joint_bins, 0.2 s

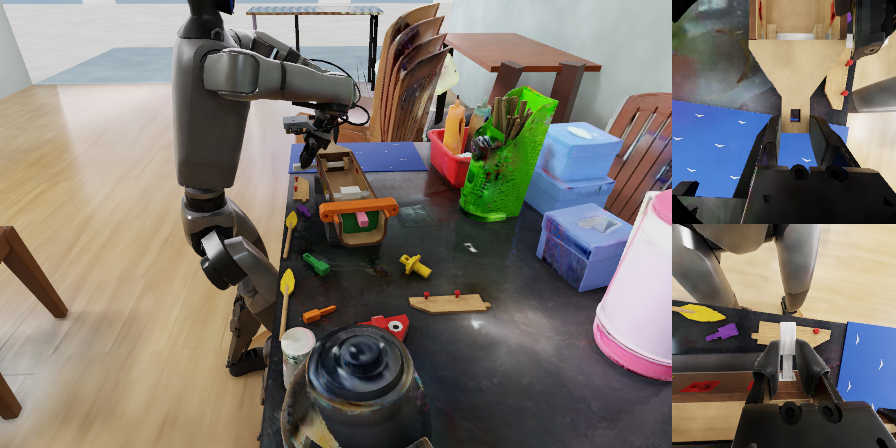R joints -90 -19 95 23 17 -19 71, 180 40 79, -46 11 -88, 23 97 0, 16. L joints -81 60 -96 22 -38 -5 -57, 282 118 94, -10 -48 -87, -98 22 0, 28. Camera -124 -886 519, 33 78 -54, 92 -39 0

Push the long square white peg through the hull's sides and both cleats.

129 128 127 131 129 125 129 88 128 128 128 128 128 128 128 0
